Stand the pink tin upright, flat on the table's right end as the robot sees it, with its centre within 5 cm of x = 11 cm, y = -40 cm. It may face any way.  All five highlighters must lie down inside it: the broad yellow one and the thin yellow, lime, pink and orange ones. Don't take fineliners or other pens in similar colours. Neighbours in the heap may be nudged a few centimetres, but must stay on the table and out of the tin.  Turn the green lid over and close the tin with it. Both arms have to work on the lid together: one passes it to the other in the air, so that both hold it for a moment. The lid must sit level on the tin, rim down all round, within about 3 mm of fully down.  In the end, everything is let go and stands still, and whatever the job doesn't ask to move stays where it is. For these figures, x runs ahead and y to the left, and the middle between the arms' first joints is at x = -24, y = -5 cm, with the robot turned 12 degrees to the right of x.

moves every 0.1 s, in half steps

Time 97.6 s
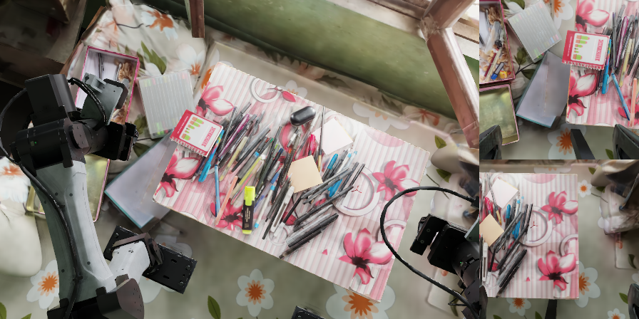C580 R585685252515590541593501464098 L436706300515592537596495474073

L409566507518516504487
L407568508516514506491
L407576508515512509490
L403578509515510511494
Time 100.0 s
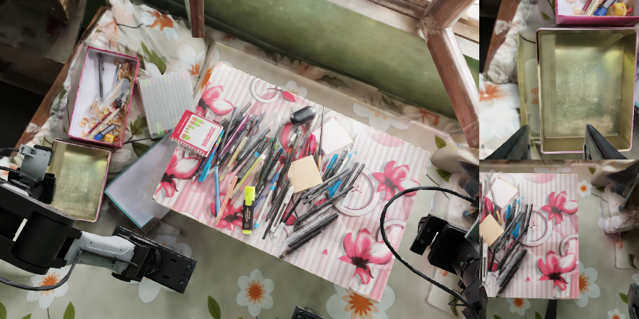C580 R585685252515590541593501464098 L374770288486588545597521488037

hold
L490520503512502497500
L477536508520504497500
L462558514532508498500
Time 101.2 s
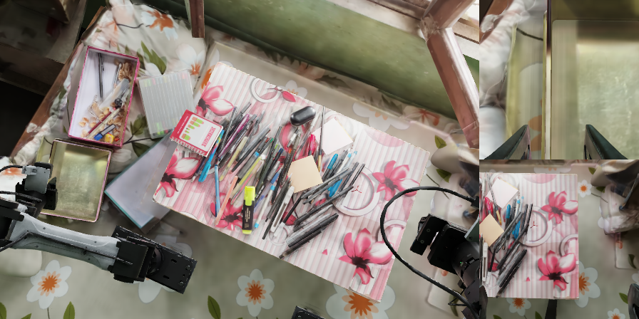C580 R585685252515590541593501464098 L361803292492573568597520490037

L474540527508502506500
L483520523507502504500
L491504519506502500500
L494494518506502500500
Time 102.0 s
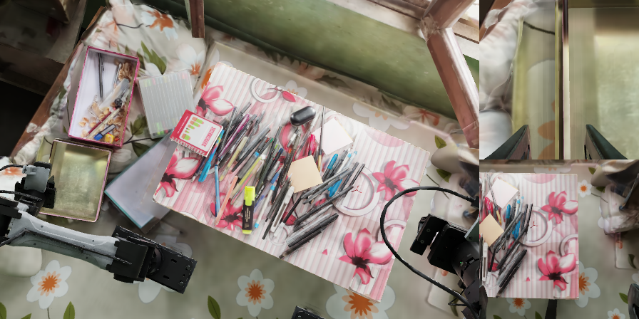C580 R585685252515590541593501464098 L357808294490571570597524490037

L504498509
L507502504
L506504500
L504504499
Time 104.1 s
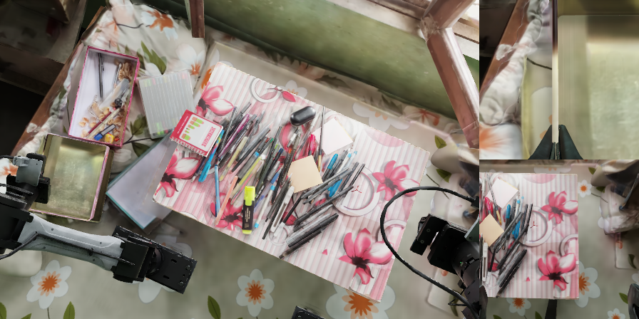C580 R585685252515590541593501464098 L363788296497573568597518485002

L562368509474516472498
L566372506471516468498
L560390499474512472498
L554406492477510475498
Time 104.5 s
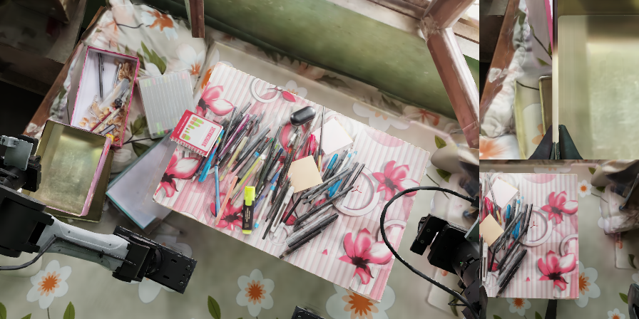C580 R585685252515590541593501464098 L368771300509578561597507477002

L543442484483506482498
L531464484486504487498
L517476485490502494498
L506474492494502500498
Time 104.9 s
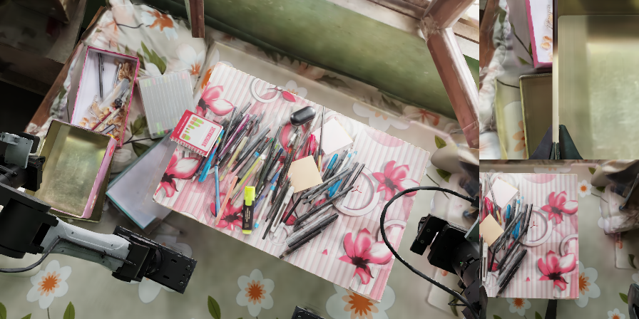C580 R585685252515590541593501464098 L373767298517581556597497475002

L501472496
L498472499
L496474499
L494480502
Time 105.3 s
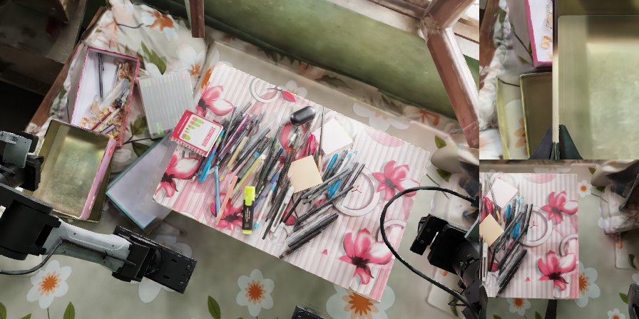C580 R585685252515590541593501464098 L373765298517582555597497475002

L498492501
hold
hold
hold
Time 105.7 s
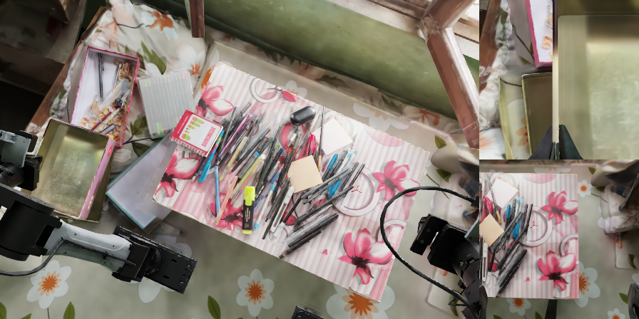C580 R585685252515590541593501464098 L373763298516582555597498474002

L523498508
L544494519
L584486536
L606482549
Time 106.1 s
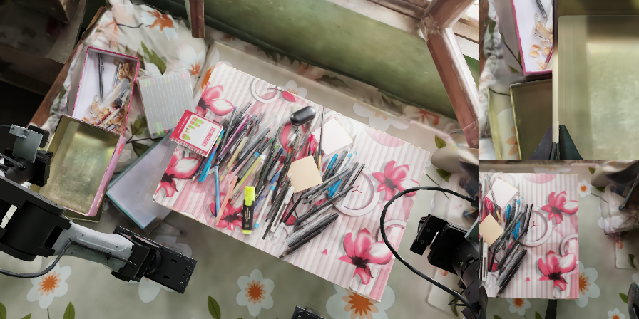C580 R585685252515590541593501464098 L380762300518583554596498471002

L618480556502494499498
L616480556502490499498
L613482553502486499498
L610484550502484499498
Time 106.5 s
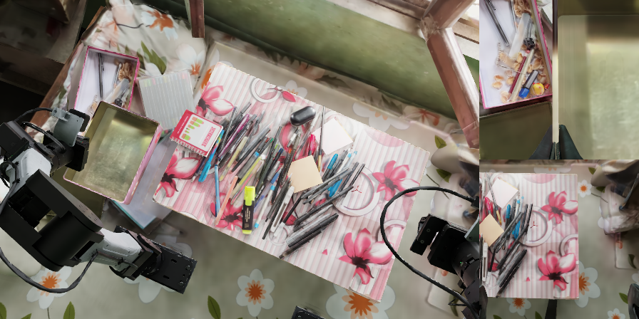C580 R585685252515590541593501464098 L403758308520583552594498467002

L611486545502484499498
L611488543504484499498
L612488539504482499498
L613488537504482499498
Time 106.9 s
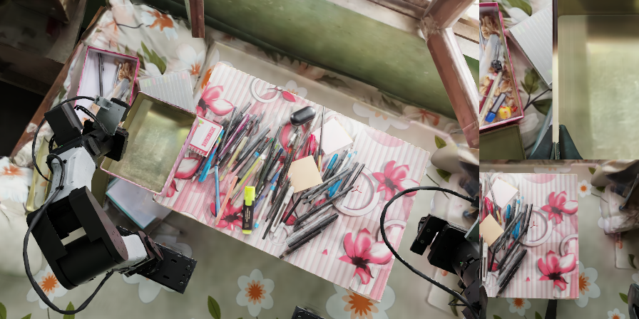C580 R585685252515590541593501464098 L429755314521584550594498465002

L614488532504480499498
L613488530506480498498
L614490526506480498498
L614490524506480498498
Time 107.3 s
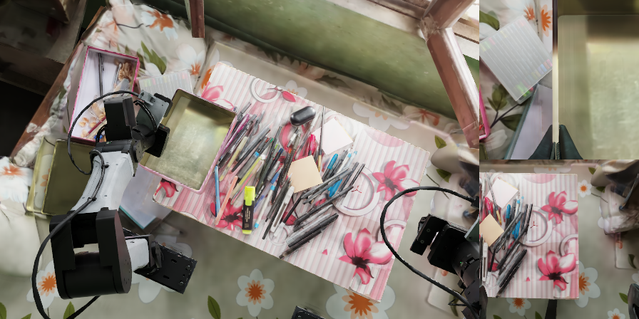C580 R585685252515590541593501464098 L452754316522585548593498462002

L615492520508478500498
L614492518510478499498
L615490513512478497498
L615490513512478497498
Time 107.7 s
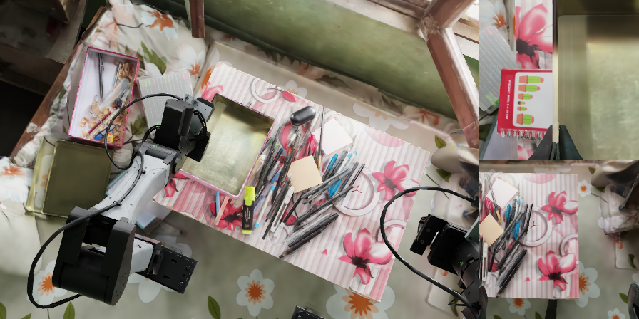C580 R585685252515590541593501464098 L475754312521586547592499460002

L620490516511478495498
L625488521513480495498
L629488520514480492498
L630490516513480493498
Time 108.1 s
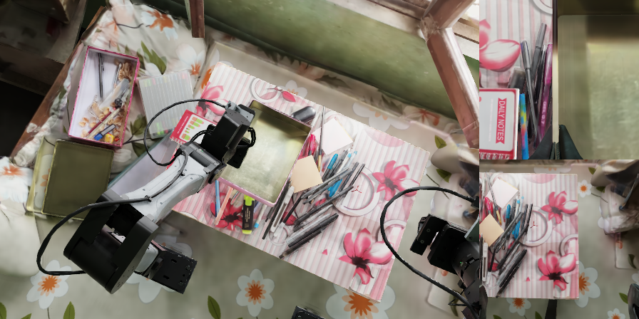C580 R585685252515590541593501464098 L497754309521586547591500459002

L632492513513480493498
L633492511511480493498
L633494509511482493498
L632498505509482494498
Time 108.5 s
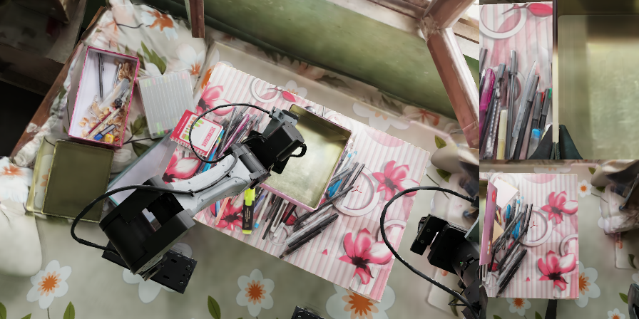C580 R585685252515590541593501464098 L521753306522585548591500458002

L631500503509484496498
L632502501509484496498
L632504499509486496498
L631508497507486496498
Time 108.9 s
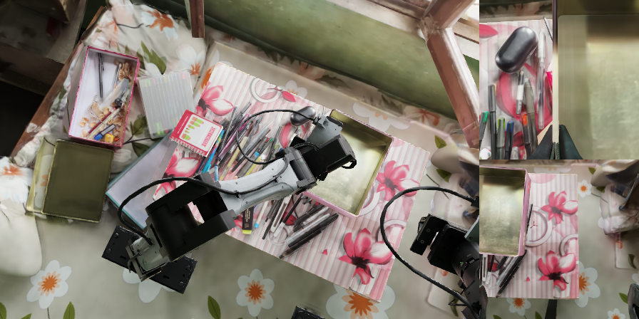C580 R585685252515590541593501464098 L544753302524584549591499458002

L628514493508486498498
L625518488508486498498
L619526481506486500498
L613532475506486500498
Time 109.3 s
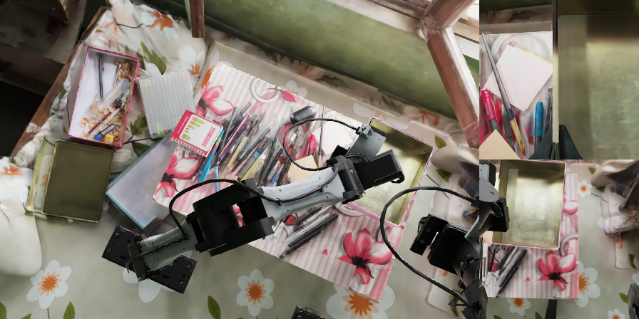C580 R585685252515590541593501464098 L568754297525584549590498457002

L610536471506486500498
L605540468507486502498
L581552477507486502498
L553564488507486504498
